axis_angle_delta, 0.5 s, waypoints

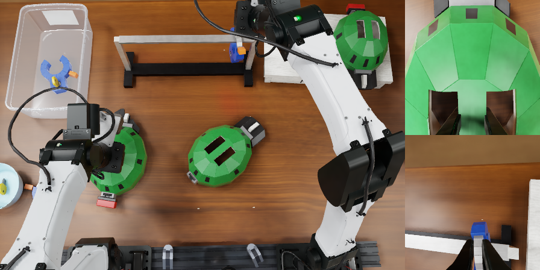R 520 -78 250, 66 19 -73, 7 -98 -18, 10. L 244 247 88, 26 -4 -96, -17 -99 0, 18. Camera 30 32 894, 31 -1 -95, -2 -100 0

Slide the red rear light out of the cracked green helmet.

right position: -11.7 3.9 3.3; rotation: -0.74 -0.16 0.65 25.6; gripper: 0.9
left position: 4.0 -5.5 6.4; rotation: -0.71 -0.02 0.71 29.6; gripper: 0.0
